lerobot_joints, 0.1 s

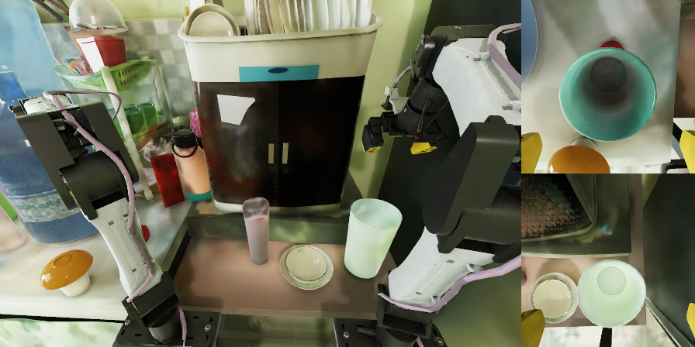R joints -12 77 96 -84 -7 -12, 272 -270 386, 45 2 -89, 2 -100 -1, 94. L joints 50 91 89 -80 11 50, 220 445 282, 23 -2 -97, -2 -100 1, 94. Camera -247 -6 633, 85 8 -52, 7 -100 -4
{"right_j1.pos": -12.3, "right_j2.pos": 76.9, "right_j3.pos": 96.5, "right_j4.pos": -83.6, "right_j5.pos": -6.9, "right_j6.pos": -12.1, "right_grip.pos": 100, "left_j1.pos": 50.2, "left_j2.pos": 91.4, "left_j3.pos": 88.9, "left_j4.pos": -79.6, "left_j5.pos": 10.7, "left_j6.pos": 50.3, "left_grip.pos": 99}

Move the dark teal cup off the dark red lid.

{"right_j1.pos": -12.3, "right_j2.pos": 76.9, "right_j3.pos": 96.5, "right_j4.pos": -83.6, "right_j5.pos": -6.9, "right_j6.pos": -12.1, "right_grip.pos": 100, "left_j1.pos": 49.7, "left_j2.pos": 91.5, "left_j3.pos": 87.5, "left_j4.pos": -76.5, "left_j5.pos": 10.9, "left_j6.pos": 48.7, "left_grip.pos": 100}
